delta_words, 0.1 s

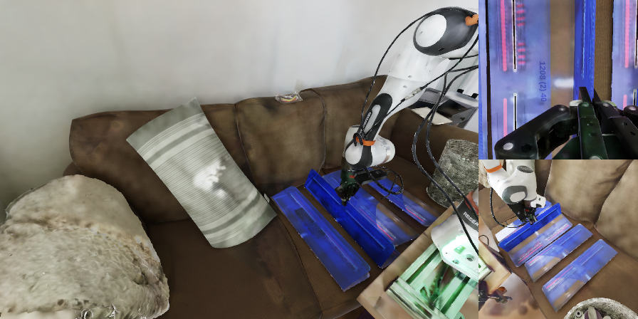R 503 732 708, 4 97 -25, -91 -7 -40, 4. Camera 883, 3 59 81, 100 -5 0

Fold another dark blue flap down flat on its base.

R right 14 down 3 away 8 tipnear 4 ccw 1 tipleft 9 close 4
